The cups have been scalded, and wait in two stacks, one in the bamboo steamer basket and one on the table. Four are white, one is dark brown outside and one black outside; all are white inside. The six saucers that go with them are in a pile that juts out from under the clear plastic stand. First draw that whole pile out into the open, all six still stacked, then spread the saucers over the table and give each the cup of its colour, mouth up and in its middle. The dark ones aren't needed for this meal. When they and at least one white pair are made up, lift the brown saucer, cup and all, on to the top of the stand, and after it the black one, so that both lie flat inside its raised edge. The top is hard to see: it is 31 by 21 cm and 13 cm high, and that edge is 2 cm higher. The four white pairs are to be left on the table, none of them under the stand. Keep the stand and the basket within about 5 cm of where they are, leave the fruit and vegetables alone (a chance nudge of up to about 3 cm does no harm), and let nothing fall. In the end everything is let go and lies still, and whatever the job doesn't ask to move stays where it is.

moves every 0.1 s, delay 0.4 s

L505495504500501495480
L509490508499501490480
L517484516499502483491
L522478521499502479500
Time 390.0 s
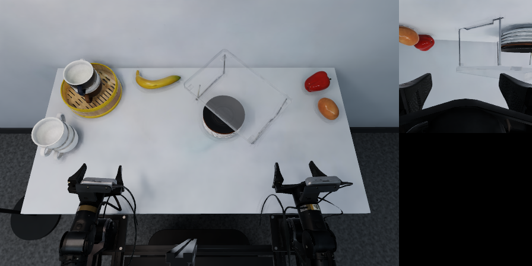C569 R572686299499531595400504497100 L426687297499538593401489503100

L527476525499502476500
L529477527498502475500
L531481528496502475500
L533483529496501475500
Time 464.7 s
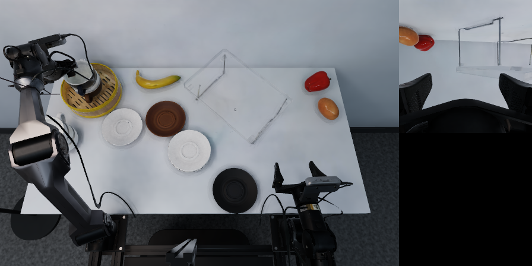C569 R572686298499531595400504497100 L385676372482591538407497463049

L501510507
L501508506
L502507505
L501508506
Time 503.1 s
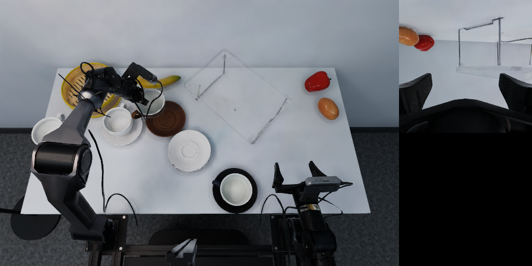C569 R572686298499531595400504497100 L451693362523592531423497564007

L509528496498504500494
L506528497498503500494
L505526497498502500494
L505522497498502500494
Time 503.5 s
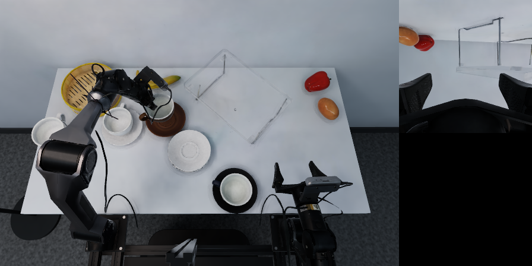C569 R572686298499531595400504497100 L458696360527592529431497572007

L505520497498502500494
L504520497498502501494
L504520496498502501494
L504520495497502500494
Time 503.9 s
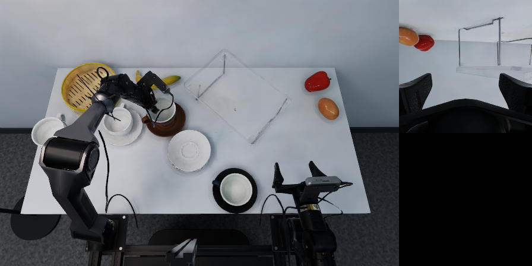C569 R572686298499531595400504497100 L458702360527592529432497573007

L504519495497502500494
L504516495498502500494
L503513496
L503511496
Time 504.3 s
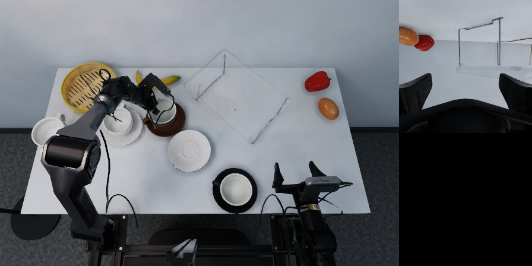C569 R572686298499531595400504497100 L459704361527592529432497573007

L503510496
L503511495497501501494
L503511495497501501494
L503509496
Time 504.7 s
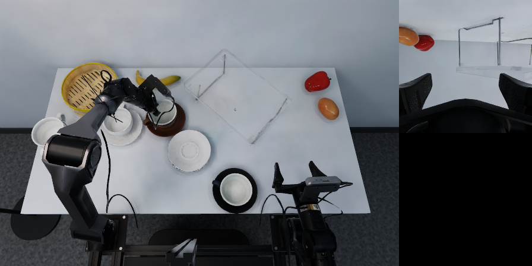C569 R572686298499531595400504497100 L459706361528592529432497574007

L502506497
L500503498
hold
hold
